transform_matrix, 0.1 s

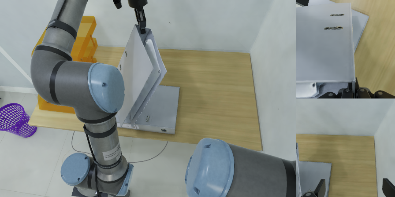R 370 -224 708, 45 2 -89, 2 -100 -2, 88. L 565 108 364, -19 -7 -98, 93 32 -20, 4. Camera -137 -51 979, 50 14 -85, 11 -99 -9
right matrix: 0.892 0.016 0.452 0.370 0.006 -1.000 0.024 -0.224 0.453 -0.019 -0.891 0.708; gripper: 0.088
left matrix: -0.325 0.927 -0.189 0.565 0.946 0.318 -0.068 0.108 -0.003 -0.200 -0.980 0.364; gripper: 0.004

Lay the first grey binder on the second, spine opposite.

left matrix: -0.206 0.954 -0.220 0.574 0.978 0.201 -0.045 0.110 0.001 -0.224 -0.975 0.358; gripper: 0.000
